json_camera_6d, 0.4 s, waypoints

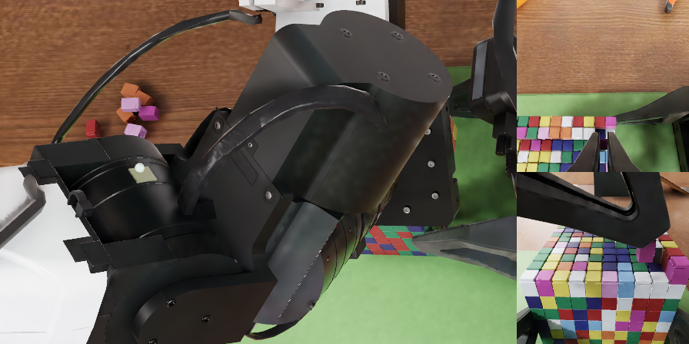R 105 1 757, -86 7 51, 16 -91 39, 81. L 73 -38 717, 37 -38 84, 91 -1 -41, 6. Camera 698, -37 -41 -83
{"right": {"position": [0.105, 0.001, 0.757], "rotation": [-0.486, -0.412, -0.771, 0.158, -0.909, 0.386], "gripper": 0.081}, "left": {"position": [0.073, -0.038, 0.717], "rotation": [-0.161, -0.923, -0.349, 0.913, -0.005, -0.408], "gripper": 0.006}}

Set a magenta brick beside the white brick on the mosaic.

{"right": {"position": [0.105, 0.000, 0.757], "rotation": [-0.482, -0.422, -0.768, 0.158, -0.904, 0.397], "gripper": 0.078}, "left": {"position": [0.072, -0.041, 0.722], "rotation": [-0.158, -0.919, -0.360, 0.915, 0.000, -0.402], "gripper": 0.002}}
